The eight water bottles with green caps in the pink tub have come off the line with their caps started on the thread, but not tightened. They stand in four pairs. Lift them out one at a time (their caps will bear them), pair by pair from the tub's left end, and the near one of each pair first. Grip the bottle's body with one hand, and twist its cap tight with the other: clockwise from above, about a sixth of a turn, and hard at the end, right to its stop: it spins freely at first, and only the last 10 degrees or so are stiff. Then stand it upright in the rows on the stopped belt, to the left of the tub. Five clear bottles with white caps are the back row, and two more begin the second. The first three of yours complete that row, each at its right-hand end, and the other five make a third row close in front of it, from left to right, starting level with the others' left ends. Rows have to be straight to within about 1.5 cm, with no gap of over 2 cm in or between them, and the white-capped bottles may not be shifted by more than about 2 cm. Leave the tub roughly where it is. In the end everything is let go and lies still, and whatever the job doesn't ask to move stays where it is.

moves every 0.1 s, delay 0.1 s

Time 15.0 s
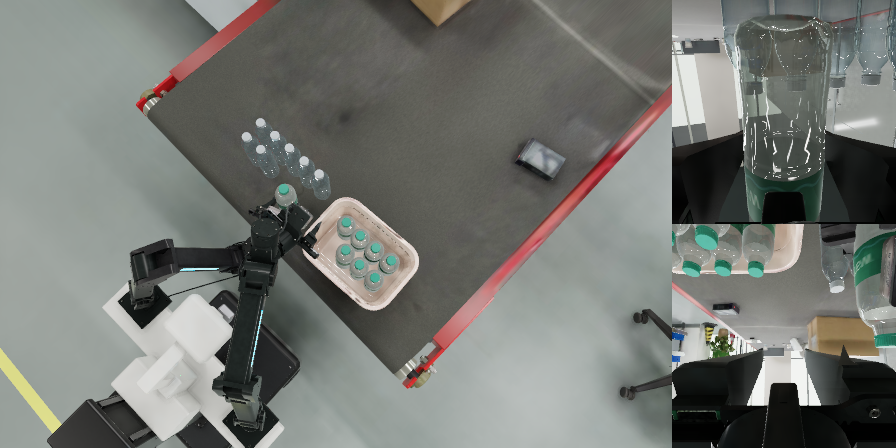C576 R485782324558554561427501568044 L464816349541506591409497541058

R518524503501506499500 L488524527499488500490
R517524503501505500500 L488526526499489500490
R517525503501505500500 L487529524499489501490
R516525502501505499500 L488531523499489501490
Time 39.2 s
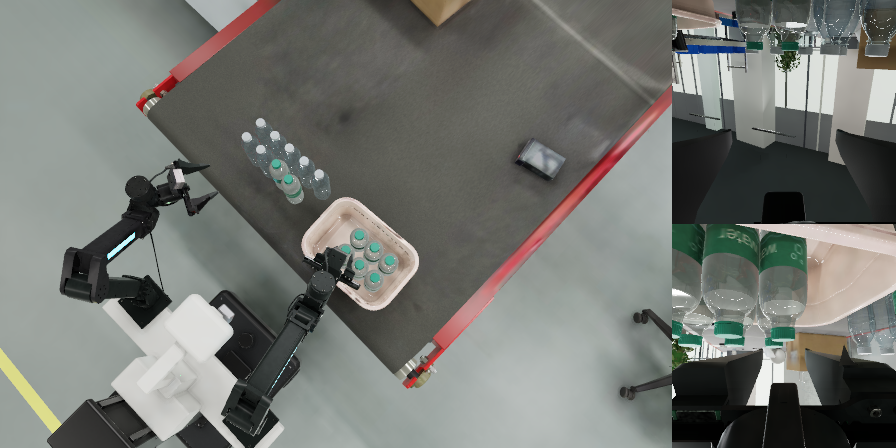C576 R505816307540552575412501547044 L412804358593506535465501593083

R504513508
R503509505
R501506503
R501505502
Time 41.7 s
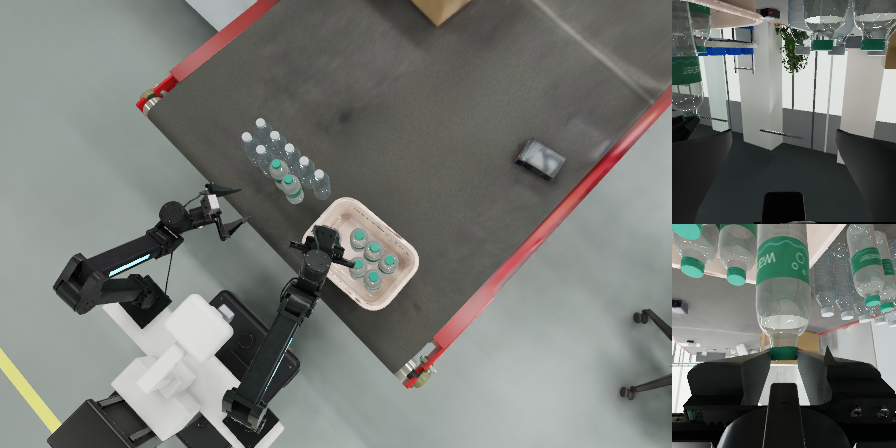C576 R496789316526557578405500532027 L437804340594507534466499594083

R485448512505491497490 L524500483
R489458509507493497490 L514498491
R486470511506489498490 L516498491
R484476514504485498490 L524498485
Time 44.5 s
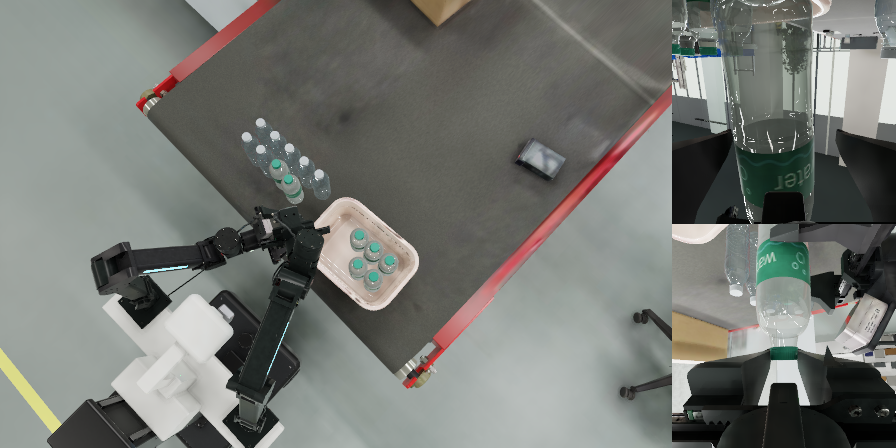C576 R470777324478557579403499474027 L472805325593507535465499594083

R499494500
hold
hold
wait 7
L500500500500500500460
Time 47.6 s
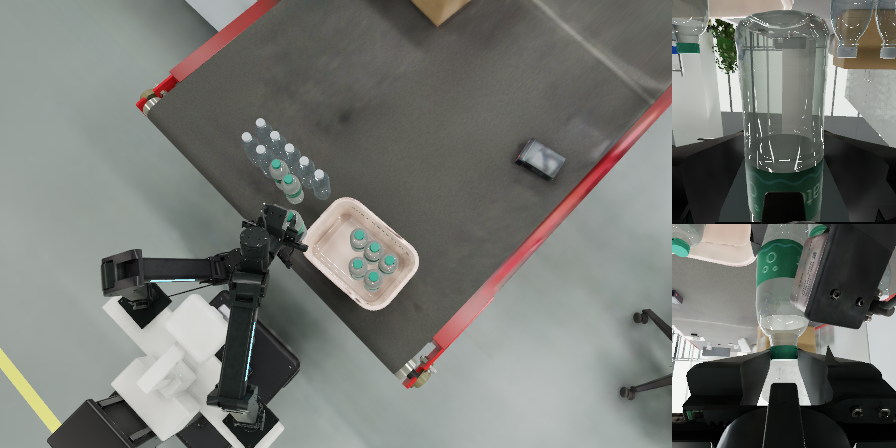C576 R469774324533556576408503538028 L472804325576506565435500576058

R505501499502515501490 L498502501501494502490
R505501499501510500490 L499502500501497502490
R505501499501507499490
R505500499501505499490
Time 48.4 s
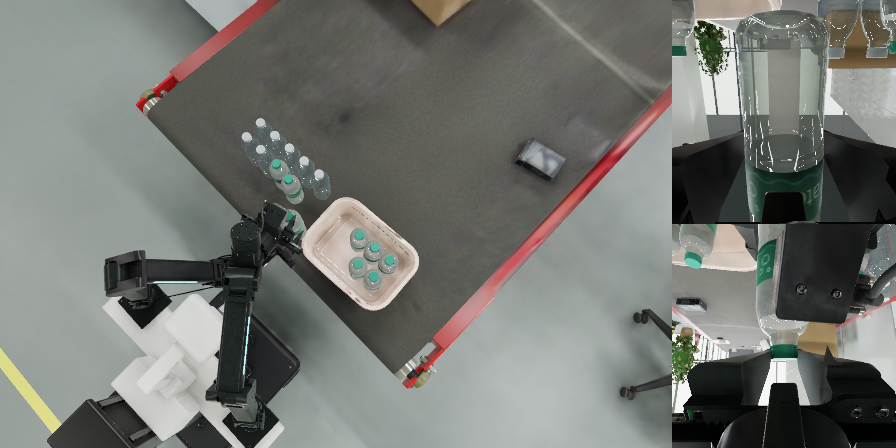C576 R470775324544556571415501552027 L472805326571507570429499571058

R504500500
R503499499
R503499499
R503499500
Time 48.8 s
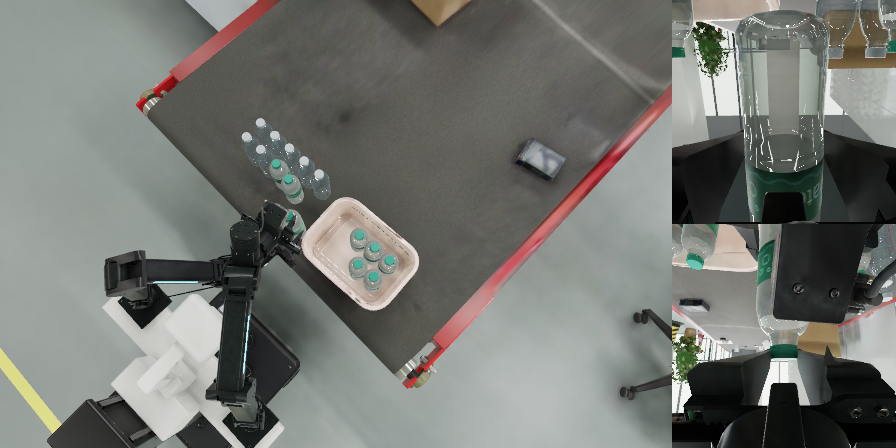C576 R470775324545556570415501553027 L472805326570507571429498571058

R502499500
R502499500
R502499500
R502499500
R502499500
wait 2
L500499500500500500527
L500499500500500500527
L500500500499500499522
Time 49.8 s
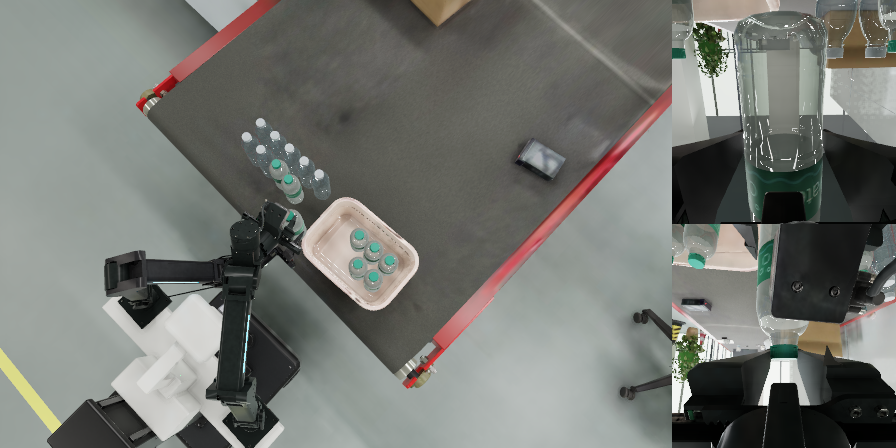C576 R471774324547555569417502555027 L472805325570507571429497571070

R495501500 L500500502499500499505
R491503501500496502490
R492503501500497502490
R495502500
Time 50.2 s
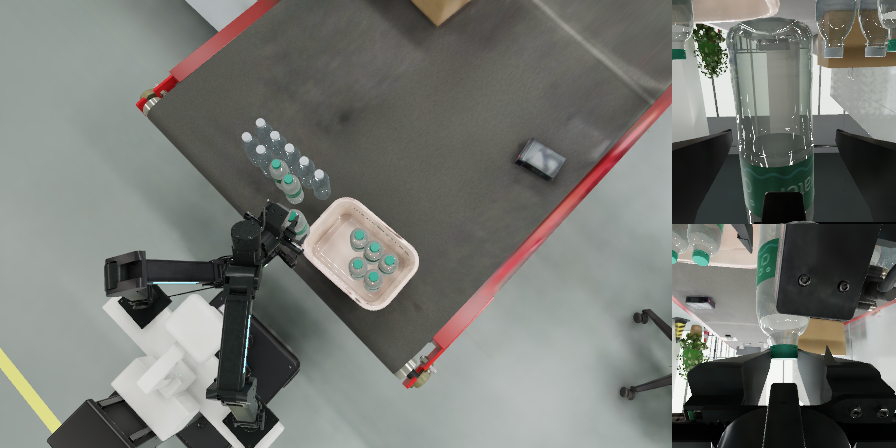C576 R471774324547555569417502555027 L471805326570507571429497570083

R506501508500495501490 L495500495499505499500
R514501515500492500490 L489500490500510499500
R512503523500487500490 L478498493500514499500
R505506527500484499490 L470497499500517499500
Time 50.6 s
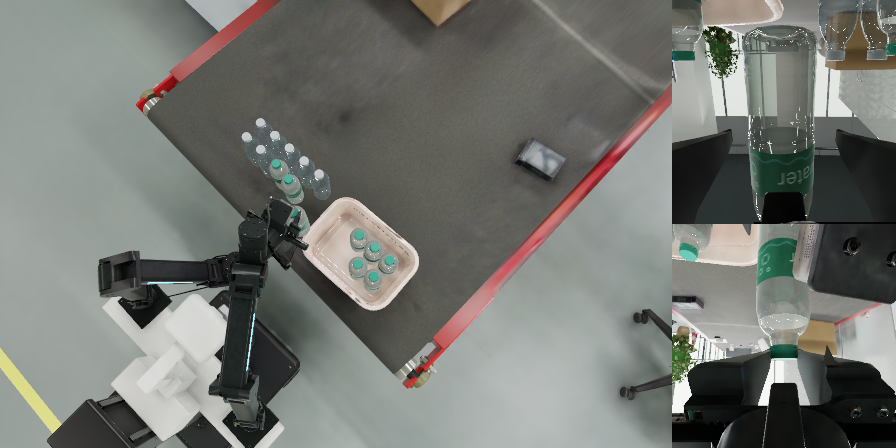C576 R474775328541555572413501549027 L468806324575508565435498576083

R498505521500487500490 L478496500500512499500
R493503518501488500490 L480498506501509499500
R493502517501488500490 L477501511501508500500
R495503519501487500490 L470499518501507500500
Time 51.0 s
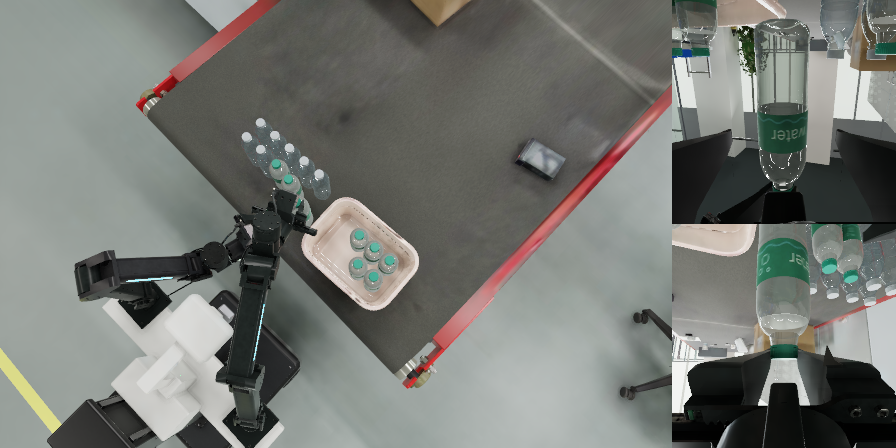C576 R474777334531556577407502537027 L460805324583508555445500584083

R496504514501491500490 L480497511501505500500
R495505514500490500490 L481499509501506500500
R494503517501488500490 L476502513500507501500
R494505519501487500490 L470501518500507501500
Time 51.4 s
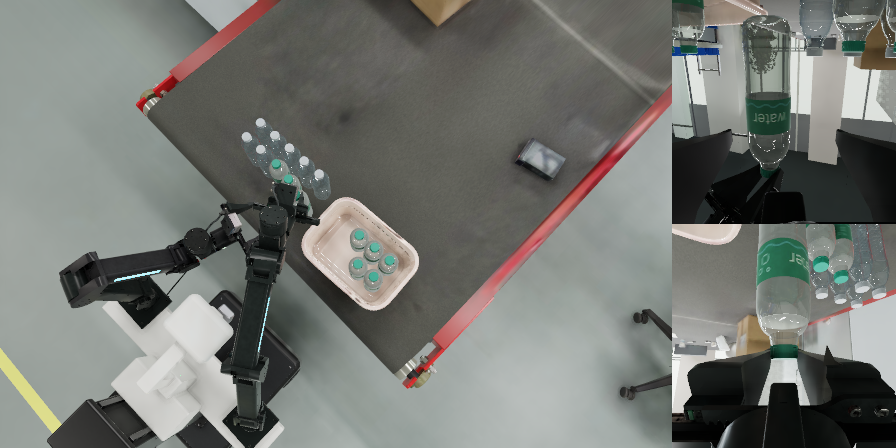C576 R473778339523555580403502526027 L450804331586507550450500586083

R494505513500490500490 L481500510501506500500
R497515507500494501490 L481501508501507500500
R499523505500497501490 L476500512501507500500
R502527506 L470498517501507500500
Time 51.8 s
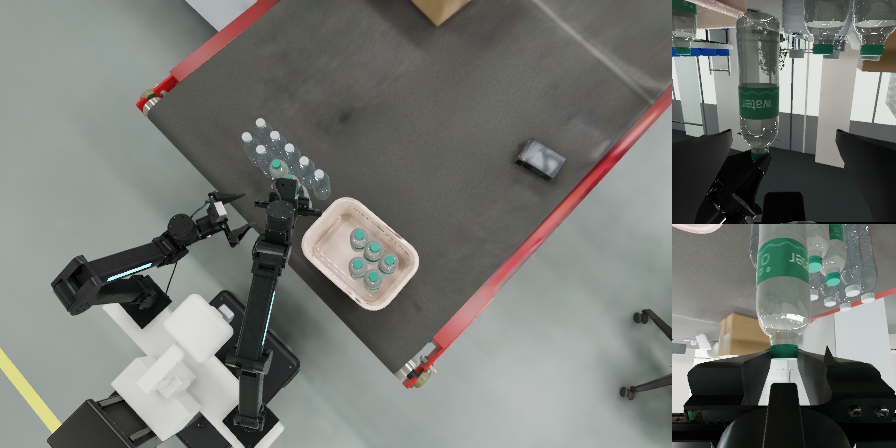C576 R473783344514555582401502516027 L438805339589507545455501589083

R502515505 L481500509501506500500
R502515506503498500490 L484501506500506501500
R503520508504498500490 L481500509501506500500
R503530509503498500490 L478499513501506500500
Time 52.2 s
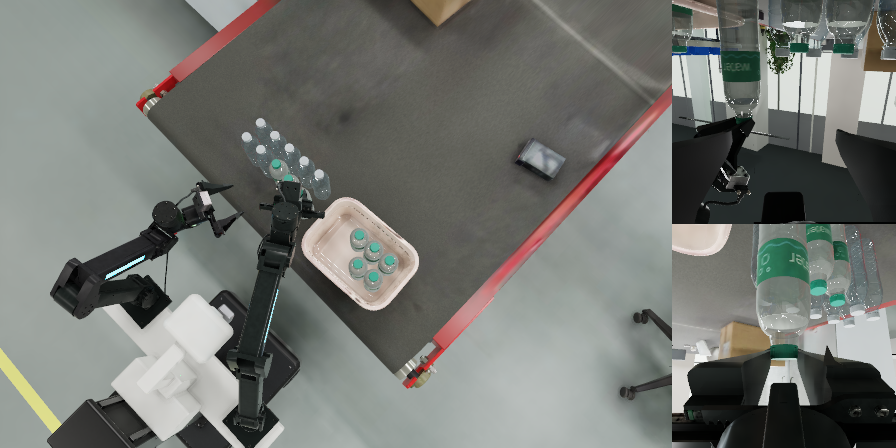C576 R474793345515556581401503516027 L429805345591507540460501592083

R503535508 L488498505501505500500
R503532508502498501490 L497497499502504500500
R502526508503498501490 L501499497
R501521507503498501490 L501498498
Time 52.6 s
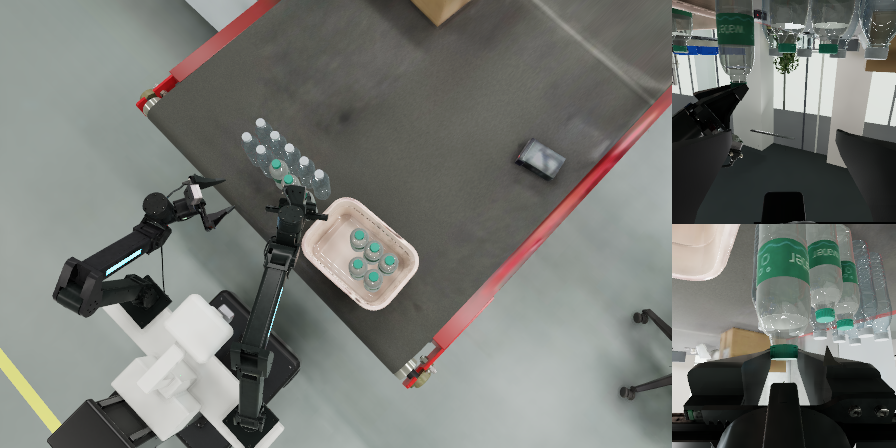C576 R476806347515556581401503516027 L425805348593507537463501593083

R501517507503498500490 L501498498
R500514506502498501490 L501498499
R500512505
R499510504
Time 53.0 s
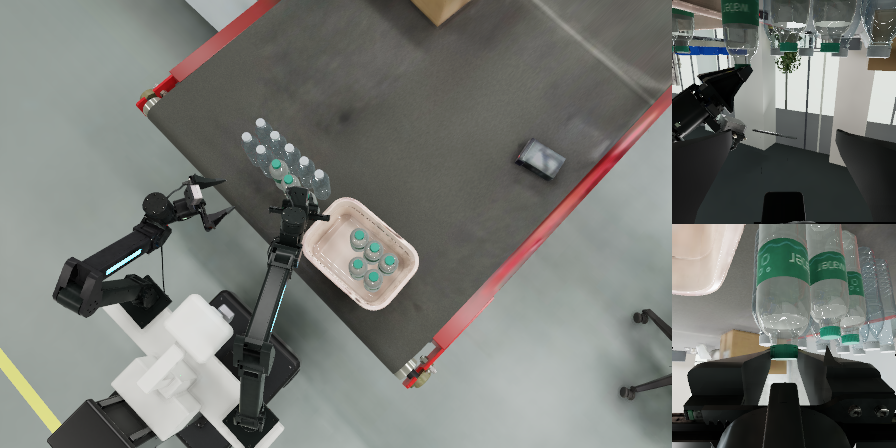C576 R477813349515555582401503516027 L425804347593507536464500593083

R499509503
R498509503
R498510503
R499510503
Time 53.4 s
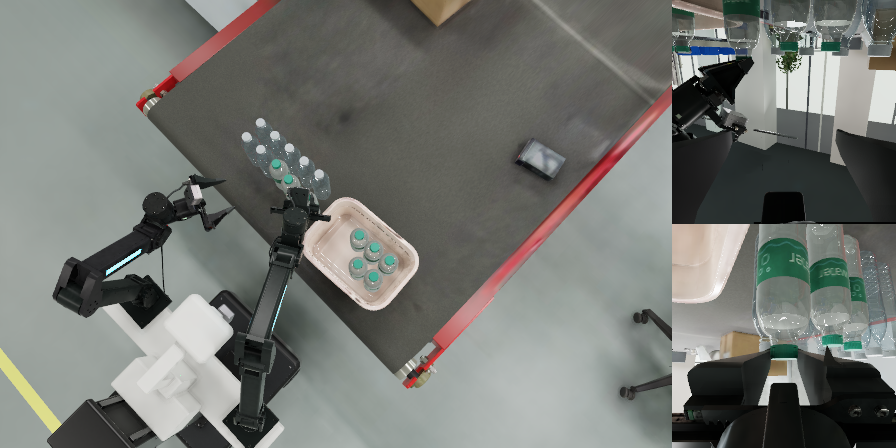C576 R478815349515555582401503516027 L425804347593507536464500593083

R498508503
R498504502
R498502502
R498501502
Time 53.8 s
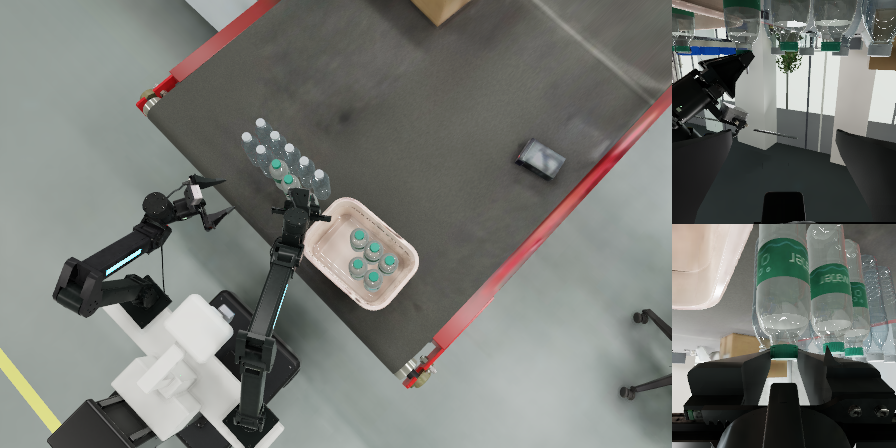C576 R478817349515555582401502516027 L425804347593507536464500593083

R498501502
R497502502
R498501501
hold
hold
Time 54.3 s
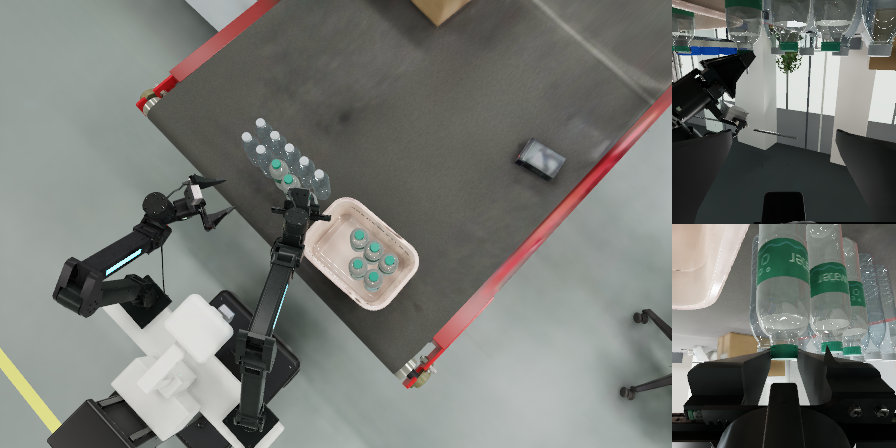C576 R477818350513555583401502515027 L425804347593507536464500593083

hold
hold
R500502508
R501504515500499500490
R500508513
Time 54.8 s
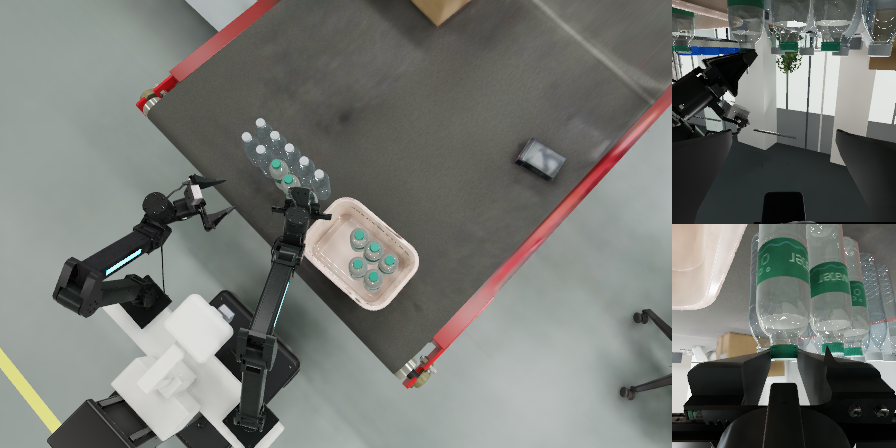C576 R478819352513554583401501515027 L425804347593507536464500593083

R498509508
R498507505
R498508502
R498509500
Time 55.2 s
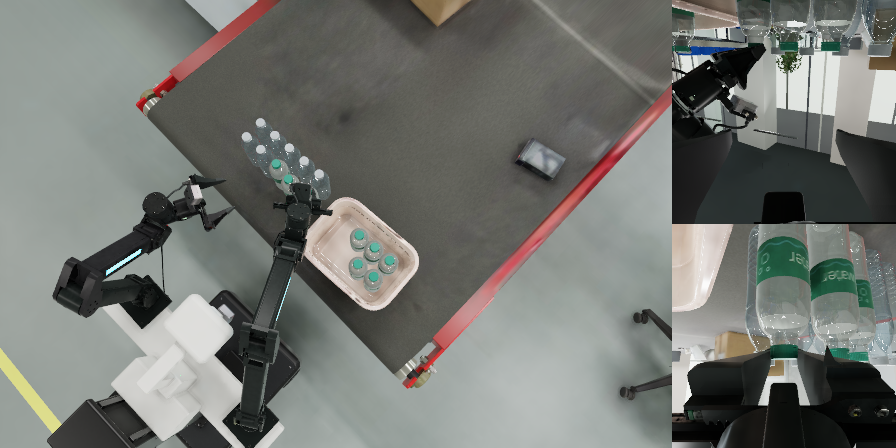C576 R478820355513553584401502514027 L425804347593507536464500593083

R498509499
R497509499498500500518
R497509499498500500518
R498509498497500500515
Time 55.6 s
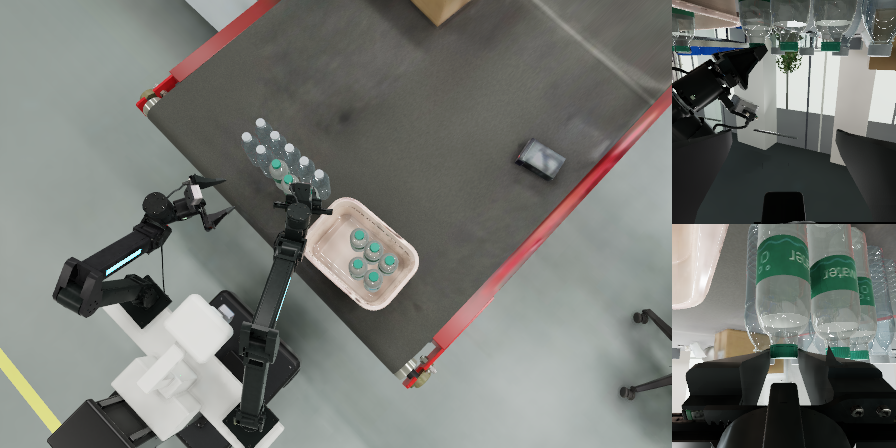C576 R478819356513550585401502514035 L425804347593507536464500593083

R497517494494500501500
R497518493493500502500
R498515495494500502500
R499511496496500501500
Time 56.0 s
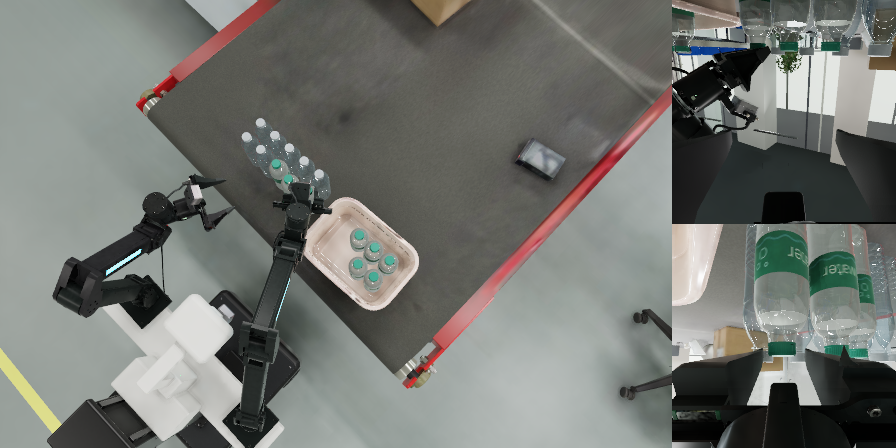C576 R478820355513551585401502513044 L425804347593507536464500593083

R499498495
R499486493
R505476483499505500500
R512470476500509500500
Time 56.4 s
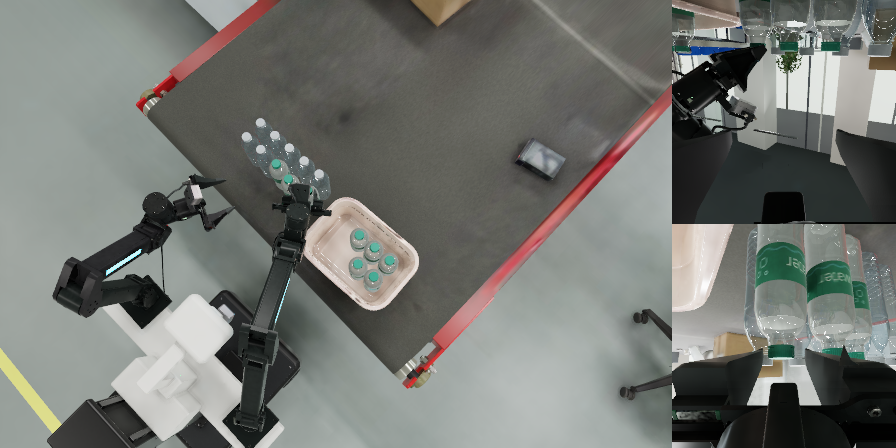C576 R477819353512554583401502514044 L425804347593507536464500593083

R523482472500515500500
R530496471500518501500
R522503481500513501500
R522501482501514501500
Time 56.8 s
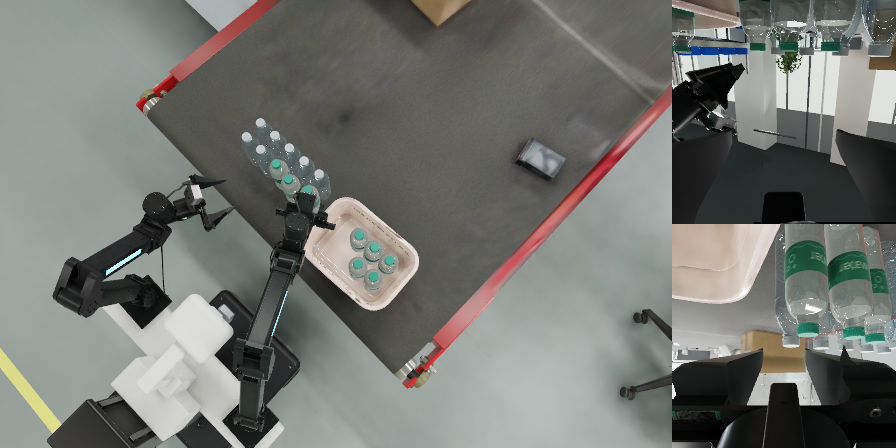C576 R484813344526554580405502530044 L425804347593507536464500593083

R524497478502516500500
R521496483502513500500
R523497482502514500500
R525499477501516500500
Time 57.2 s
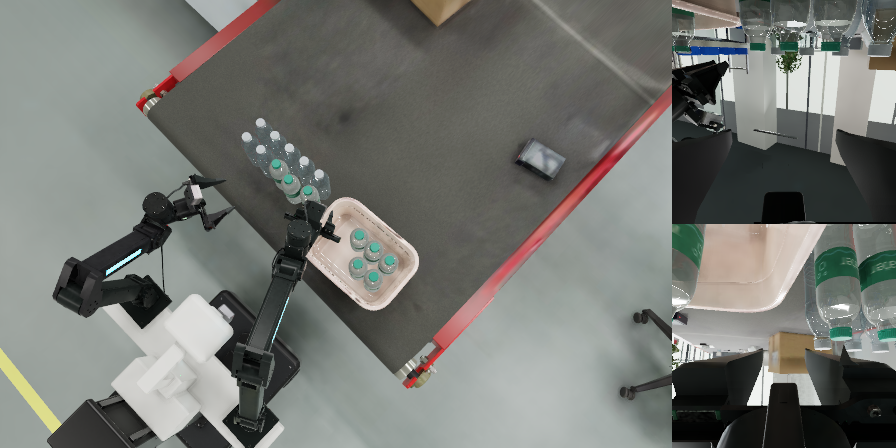C576 R491813337539554575411502545044 L425804347593507536464500593083

R520498482501513500500
R523497480501514500500
R524498477501515500500
R520499481501513500500
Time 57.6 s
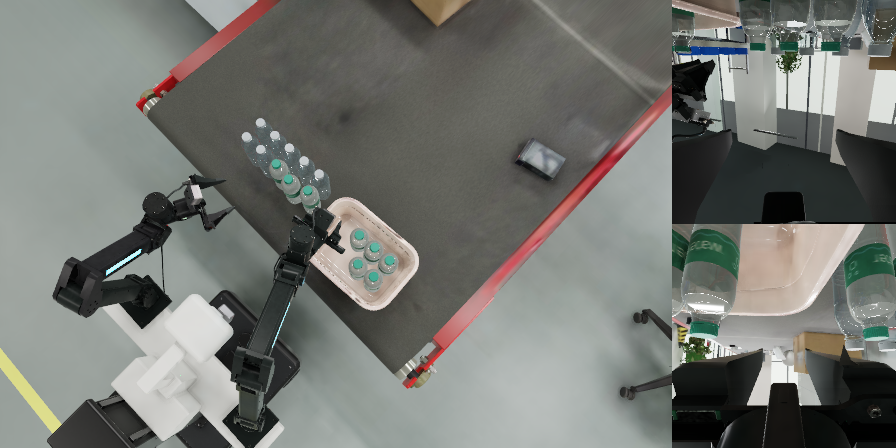C576 R497813331549554569418502557044 L425804347593507536464500593083

R519499482501512500500
R516499483501511500500
R518499483501512500500
R516498485501510500500
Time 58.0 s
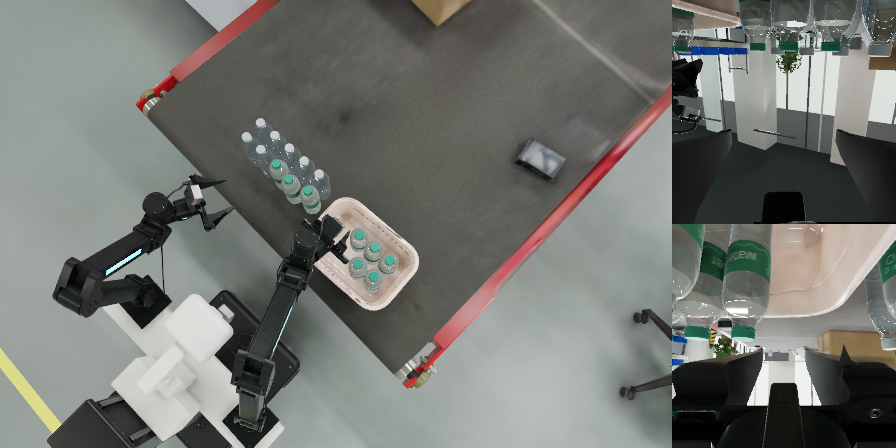C576 R505814324560553560429502570044 L425804347593507536464500593083

R512499487500508500500
R510500489500507500500
R509500490500506500500
R508500491500505500500
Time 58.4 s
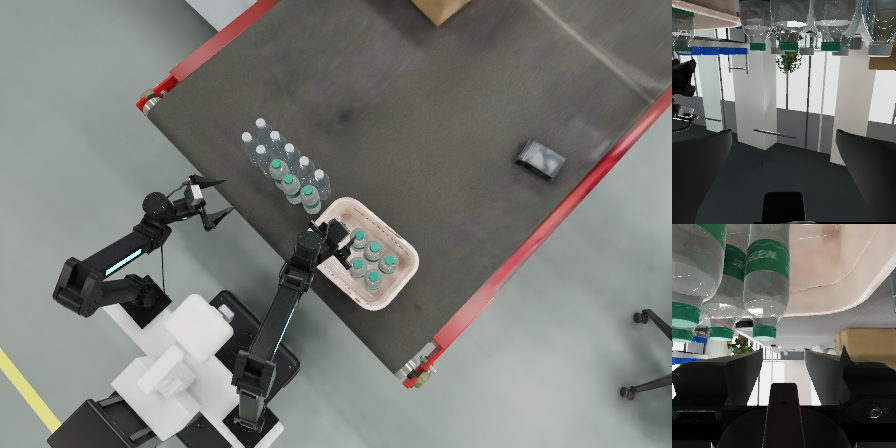C576 R509813321565552555435502576044 L425804347593507536464500593083

R508500491500505500500
R508499491500505500500
R507499491500505500500
R505499493500504500500
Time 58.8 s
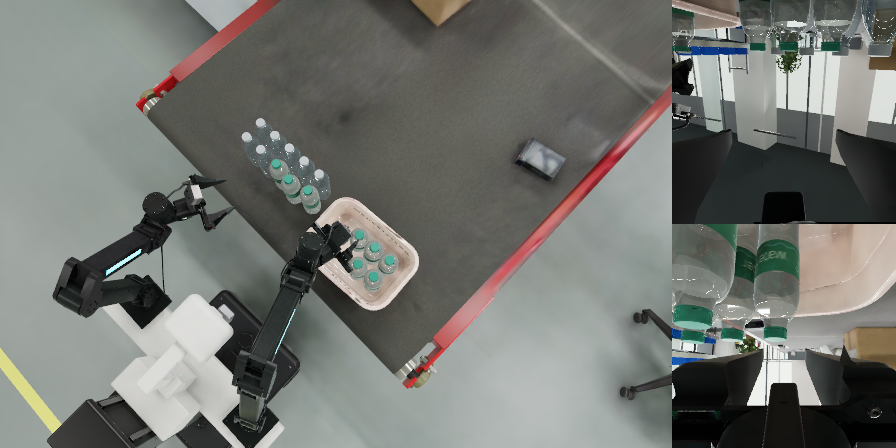C576 R511814319568552552439502579044 L425804347593507536464500593083

R503499496
R502499497
R502499497
R502499497
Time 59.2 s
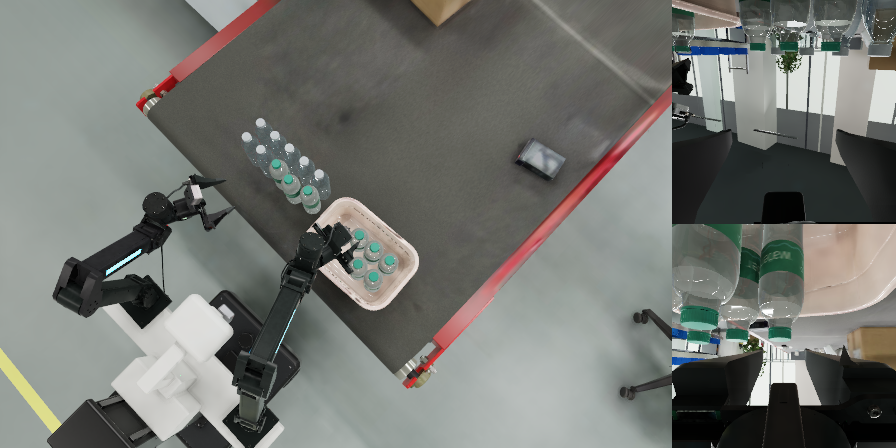C576 R512814318569552550440502580044 L425804347593507536464500593083

R502499498
hold
hold
hold
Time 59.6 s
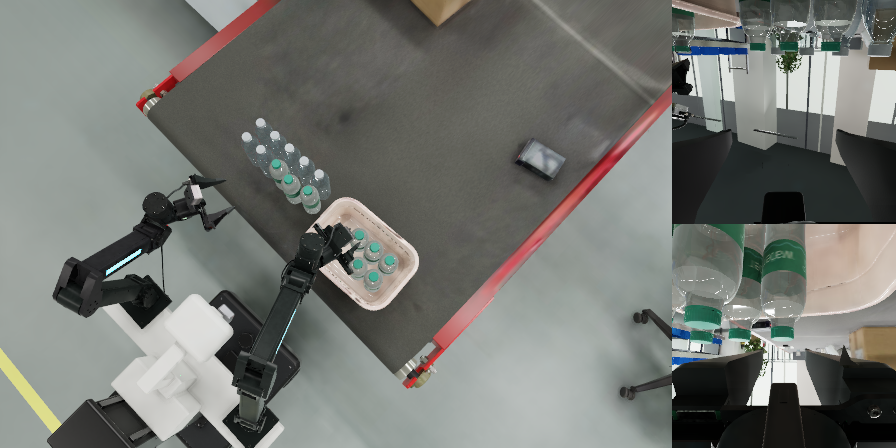C576 R512814318569552550441502581044 L425804347593507536464500593083

hold
R506505504
R513510509
R513515510
R509516509
R504512508
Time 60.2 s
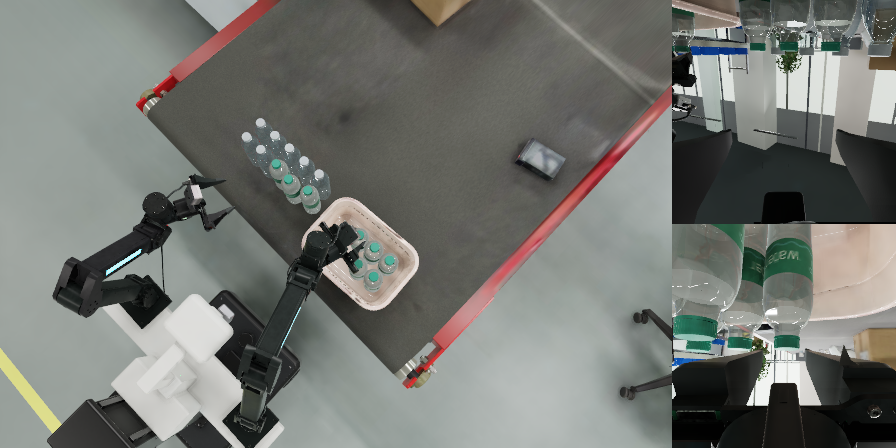C576 R516818319570553548442502582044 L425804347593507536464500593083

R502508507
R501505505
R501504504
R500502503500498500460
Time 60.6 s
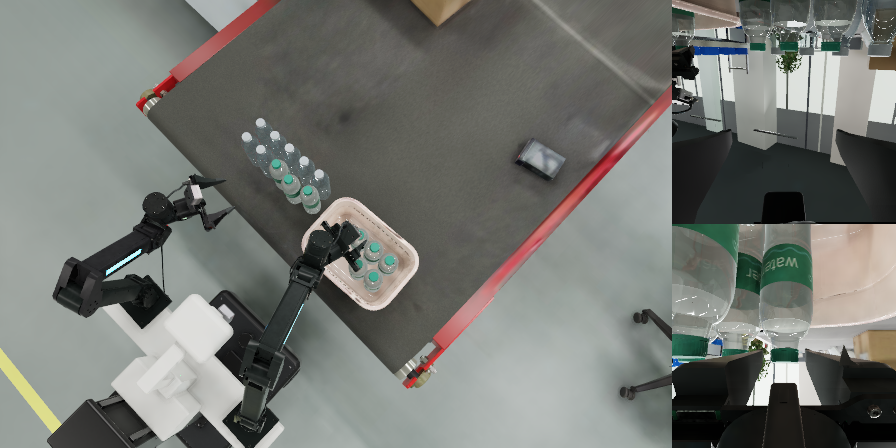C576 R517820321570553549442502581044 L425804347593507536464500593083

R500502503500498500460
R499502503500498500470
R500502502500499500473
R499502502500499500473
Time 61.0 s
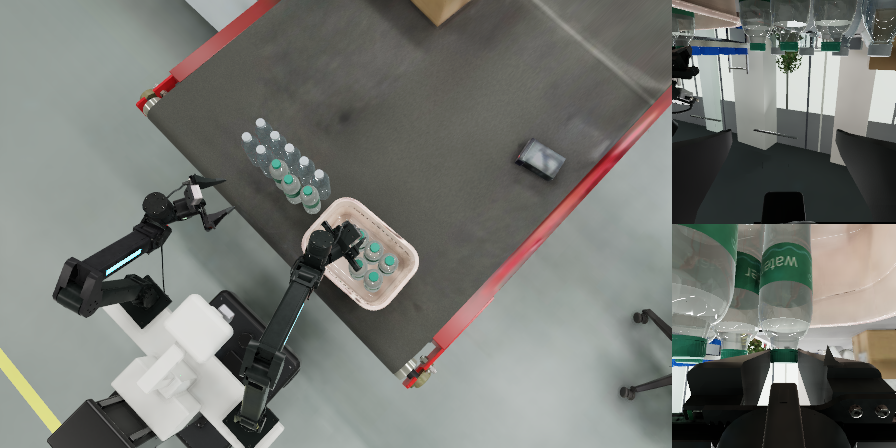C576 R517820321570552549441502581028 L425804347593507536464500593083

R499502502500499500473
R498492501 L503500497
R497483501 L507500495
R491471500500496500490 L511501493
R485460500501493500490 L513502492
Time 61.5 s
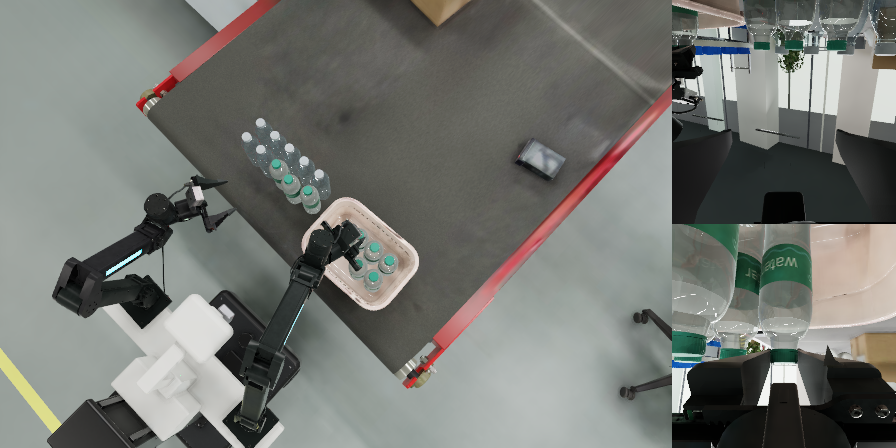C576 R517820321568555549440503580028 L427804346594506535465500594083

R484450502504492498490 L513501492
R484443504506492497490 L513501492
R484440505507492496490 L513501492
R484440504507492496490 L514500492
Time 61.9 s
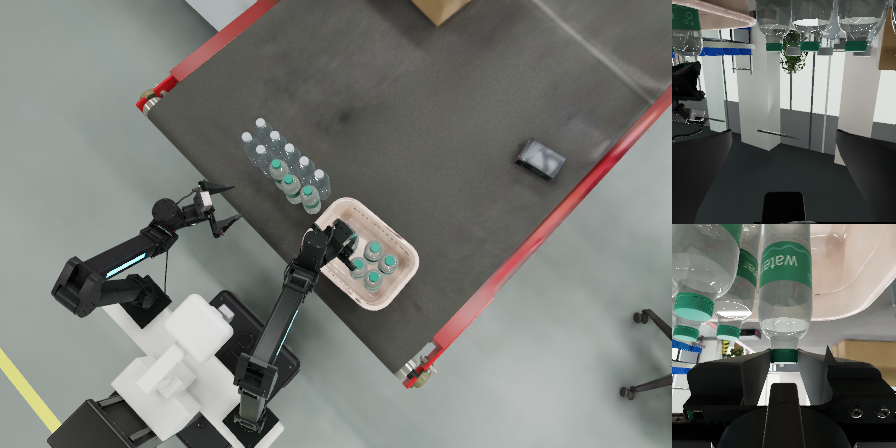C576 R510811319560559554431504572028 L432804342594507534466500594083

R489453503506495496490 L509500495
R488456502505495497490 L509500495
R485452501505493497490 L512499494
R482443502507492497490 L514499492
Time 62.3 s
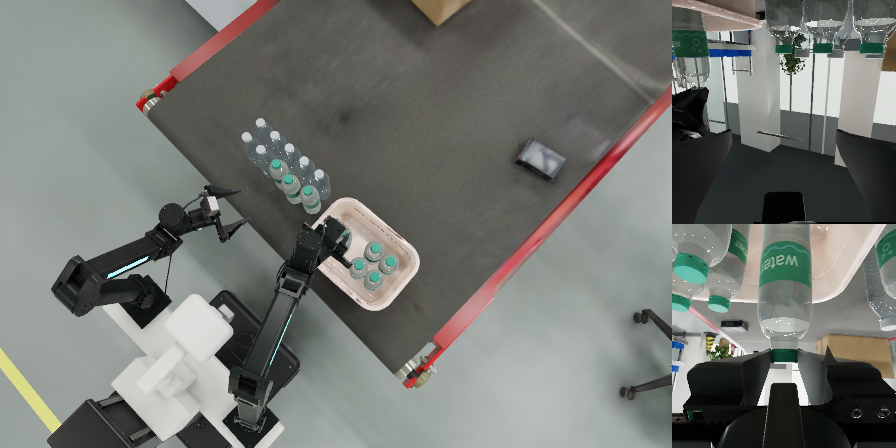C576 R504801319555559559425504566028 L437805339593508535465500594083

R488448503508494497490 L509498495
R487451503507493497490 L510498495
R484453502506491497490 L513498494
R480447501506489497490 L515498492
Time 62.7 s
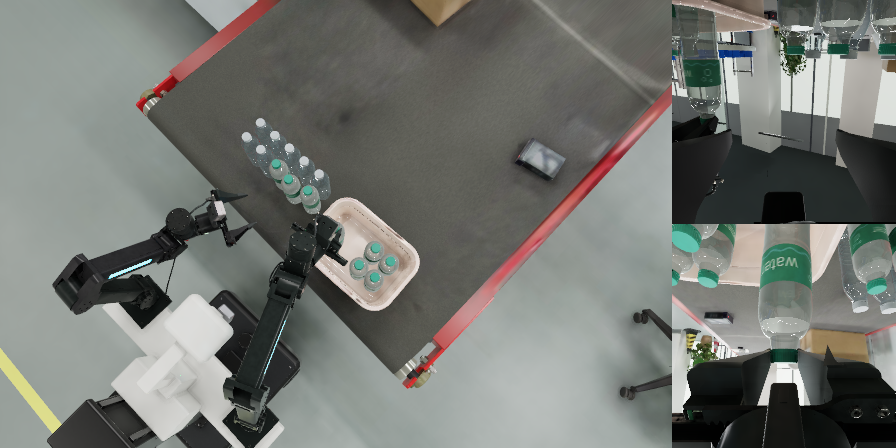C576 R498789319548559565418502558028 L441805336594508535465499594083

R478448505507484498490 L518498490
R477455509507480498490 L521498488
R479467510506478498490 L523498487
R482475510506479498490 L523497487
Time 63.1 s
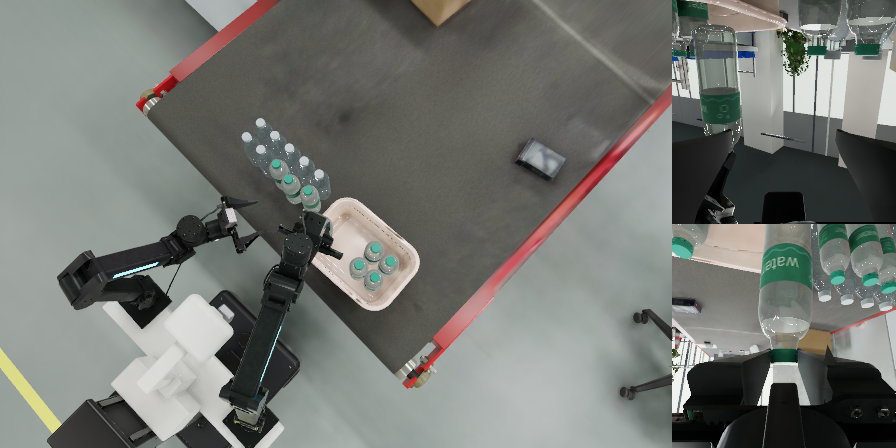C576 R490779321532559574408501539028 L449805331594508534466499594083

R484480511506479498490 L522497487
R484481513506478498490 L522498487
R482480513507476498490 L523499489
R481480513507476498490 L524499490
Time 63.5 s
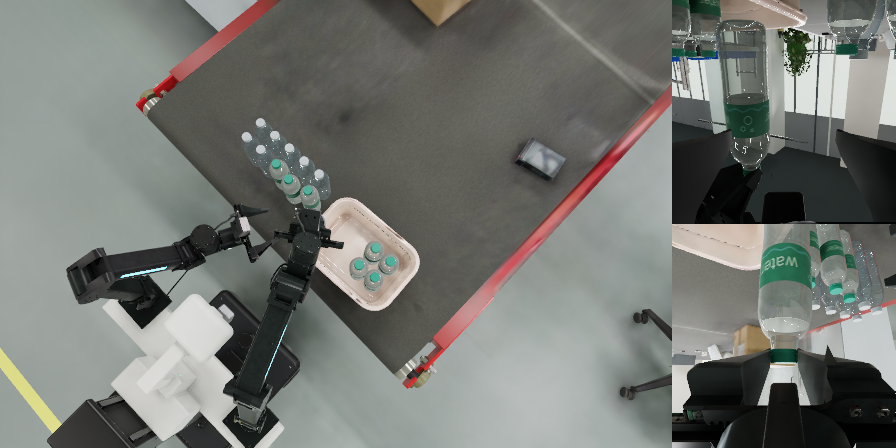C576 R485779323511560579401500514028 L458805325594508534466499594083

R478481510506476498490 L524498495
R476482506506478499490 L523498500
R479482503506483499490 L516498503
R481481501507488499490 L510499503
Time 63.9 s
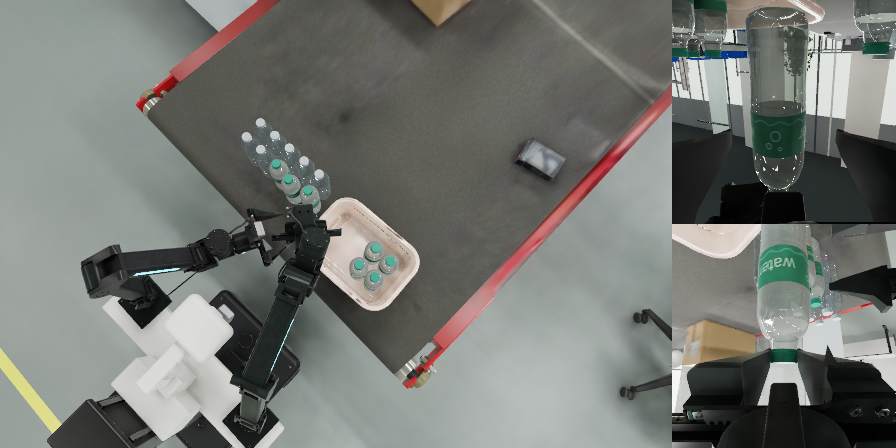C576 R479779326490560580401499489028 L468805323593508535465498594083

R483480499507491499490 L507499503
R483480498507492499490 L506500502
R484479498507493499490 L505500502
R485478499507493500490 L504501502
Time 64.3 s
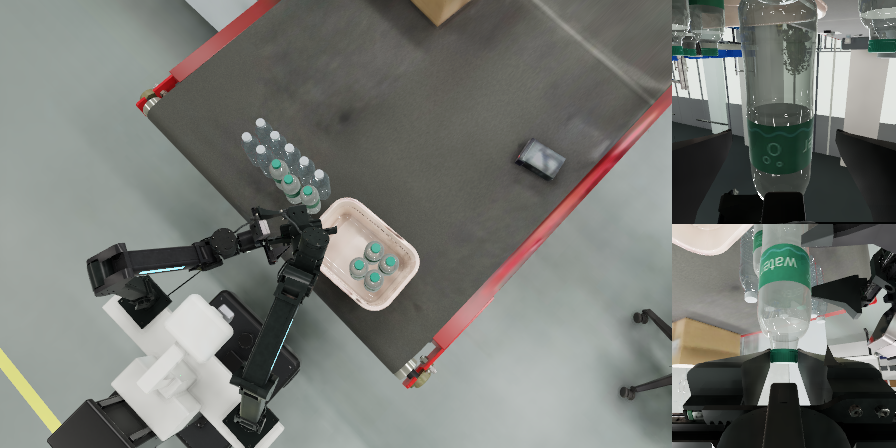C576 R476780325484560578402499481028 L470805324593507535465498594083

R485479499507494500490 L504501502
R484480498507494500490 L504501502
R485479499507494499490 L504501502
R488478501508494499490 L502502501
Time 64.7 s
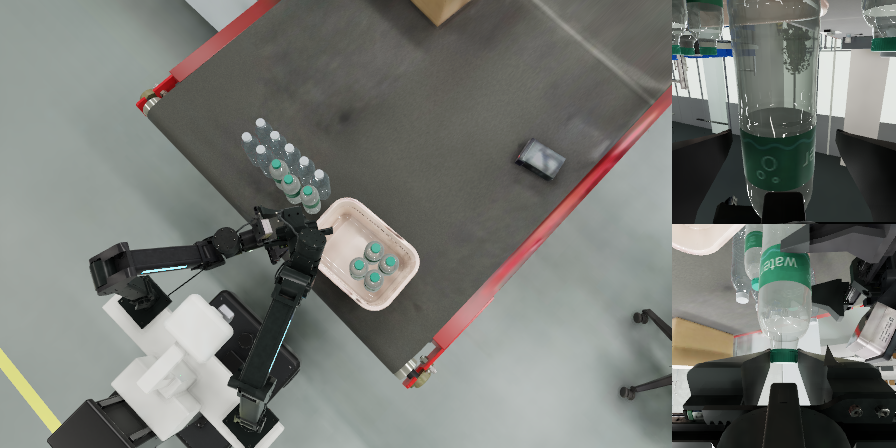C576 R473780324481560578403498478028 L472804324593507535465498594083

R491479501507495500490 L501502501
R493479501507496500490
R493479501507497500490
R494479501507497500490
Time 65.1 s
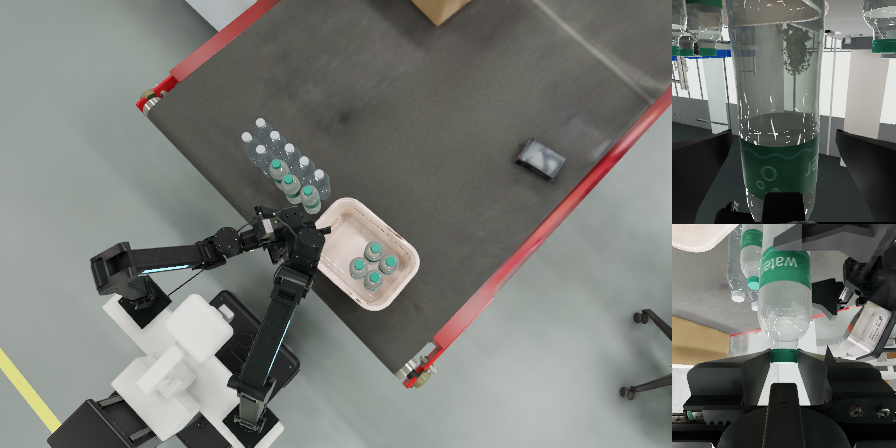C576 R471780324479560577403498475028 L472805325593507535465498594083

R494479501507497500490
R495482501506498500490
R497487501505499499490
R499494501
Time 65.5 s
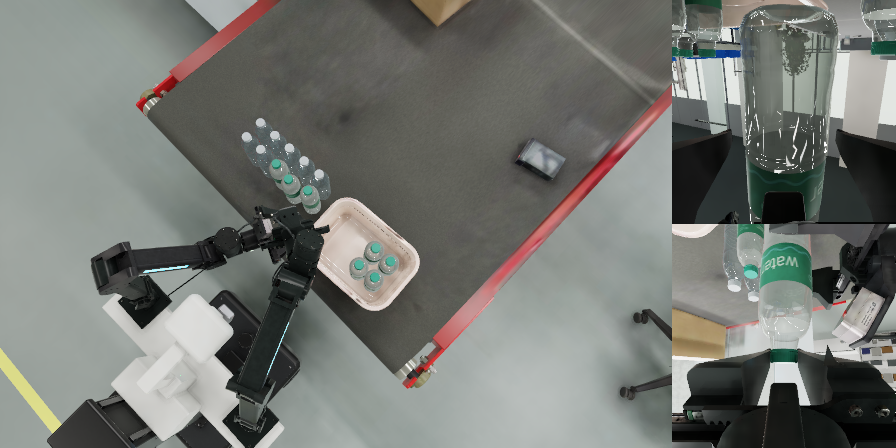C576 R470775324478556580404500473028 L472805325593507535465499593083

hold
R499503500
R499503500
hold
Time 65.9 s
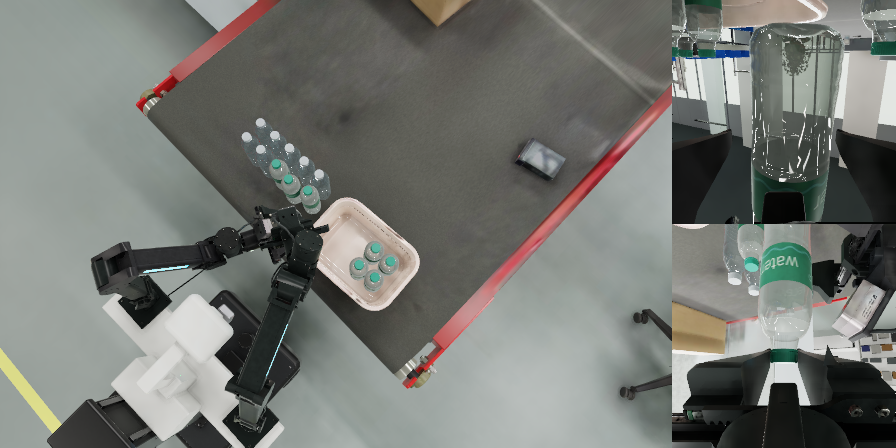C576 R470774324478555581404501473028 L472805325593508536464499593083

hold
hold
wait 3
L500500500500500500460
L500500500500500500460
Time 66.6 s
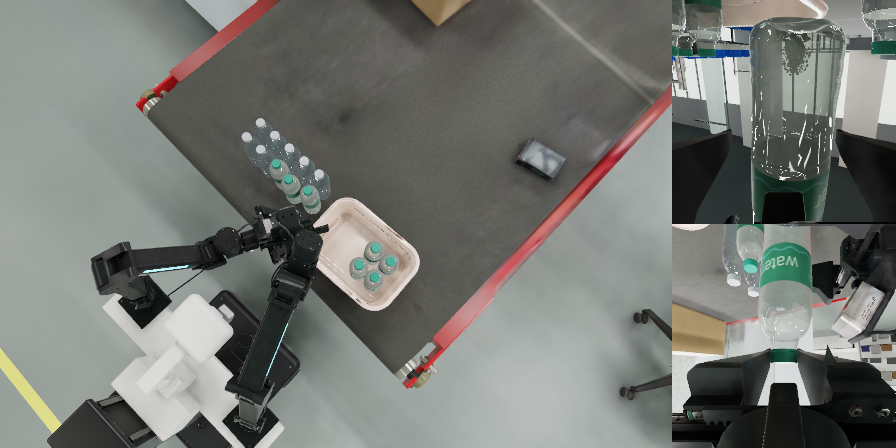C576 R470775324478555581404500473028 L472805325593507536464499593076

L500500500500500500460
L500499499500500500460
L500500499500500500460
L500500499500500500460
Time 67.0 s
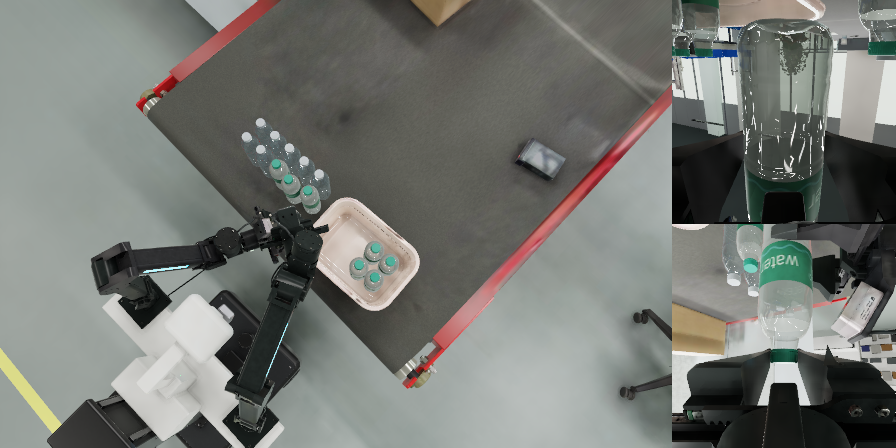C576 R470774324478555581404500473028 L472805325593507537463499593057

R501500500500504500490 L500500499500498500490
R501500500500509500490 L500500500500496500490
R502500501500514500490 L500500501500493500490
R502500502500518500490 L499500502500491500490
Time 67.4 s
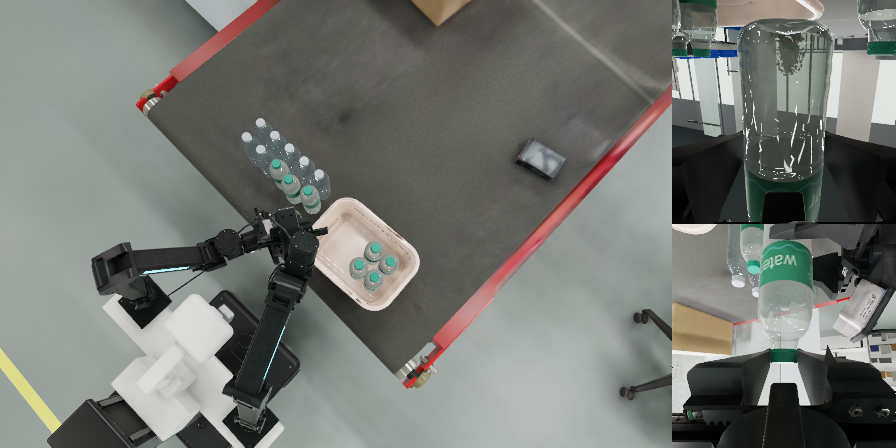C576 R470774324484555582402501480028 L472805325592507539460499592057

R502500502500519501490 L499500502500490500490
R503499501500520501490 L500499502500490500490
R503499501500520500490 L500499501500490500490
R503500501500520500490 L499500501500490500490
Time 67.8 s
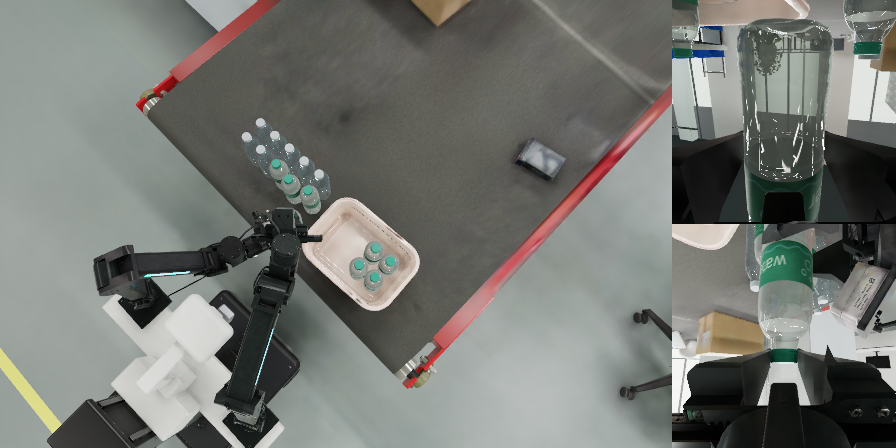C576 R470774324503555583400501503028 L472805325586507550450499586057

R504500500500521500490 L499501501500491500490
R505500500500521500490 L500501501500491500490
R505499500501521500490 L500499501500491500490
R505499500501522500490 L500499501500490500490
